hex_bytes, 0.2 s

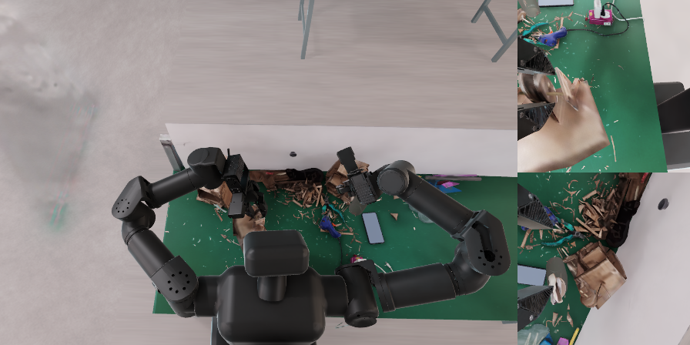R 347 985 509, 13 87 48, 91 -30 29, 67. L 4 1023 403, 31 92 -23, -95 32 4, 35. Camera 1394, 0 87 49, 100 0 0

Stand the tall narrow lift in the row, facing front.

80080080080080080061B8A097A7A078D8949DBBC4
